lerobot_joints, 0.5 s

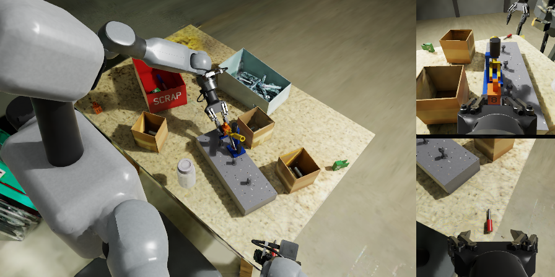R joints 0 -27 -62 122 66 -29 -19, 307 -422 64, 41 21 -89, 48 -88 1, 89. L joints 146 67 -75 -54 -77 -20 63, 552 28 89, -19 -75 -63, -97 25 0, 27. Camera -48 -480 1045, 43 44 -79, 71 -70 0
{"right_j1.pos": -0.2, "right_j2.pos": -26.7, "right_j3.pos": -61.7, "right_j4.pos": 122.3, "right_j5.pos": 65.8, "right_j6.pos": -29.2, "right_j7.pos": -19.1, "right_grip.pos": 100, "left_j1.pos": 146.4, "left_j2.pos": 67.3, "left_j3.pos": -75.0, "left_j4.pos": -53.9, "left_j5.pos": -76.8, "left_j6.pos": -20.4, "left_j7.pos": 62.9, "left_grip.pos": 30}

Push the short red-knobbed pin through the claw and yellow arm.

{"right_j1.pos": -0.9, "right_j2.pos": -25.3, "right_j3.pos": -62.0, "right_j4.pos": 121.6, "right_j5.pos": 66.1, "right_j6.pos": -29.2, "right_j7.pos": -18.3, "right_grip.pos": 56, "left_j1.pos": 146.4, "left_j2.pos": 67.3, "left_j3.pos": -75.0, "left_j4.pos": -53.9, "left_j5.pos": -76.8, "left_j6.pos": -20.4, "left_j7.pos": 62.9, "left_grip.pos": 0}
